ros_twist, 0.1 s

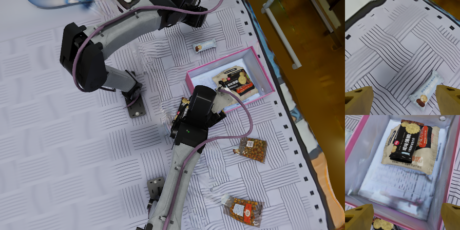R 277 80 159, 59 35 -73, 42 -90 -9, 68. L 309 413 181, 53 42 -73, 70 -71 10, 62. Camera 105 -24 804, 4 15 -99, 96 -28 0

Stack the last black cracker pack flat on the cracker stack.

right_twist: {linear: {x: -0.213, y: -0.079, z: -0.058}, angular: {x: 0.28, y: -0.41, z: 0.66}}
right_gripper: {position: 0.069}
left_twist: {linear: {x: 0.000, y: 0.000, z: 0.000}, angular: {x: 0.00, y: 0.00, z: 0.00}}
left_gripper: {position: 0.063}
